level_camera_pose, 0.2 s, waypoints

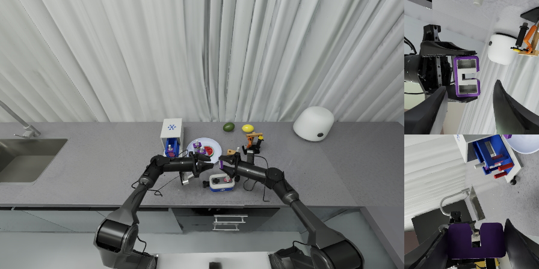R 78 602 390, -84 24 48, 7 94 -34, 49. L 17 589 386, 96 22 18, -24 24 94, 43. Camera 822, -2 73 68, 100 2 0
R520651348416524548507594466049 L504647347596522518476524594043

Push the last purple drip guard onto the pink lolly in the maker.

R523653344419535547520592467007 L502651345595527517482503598050
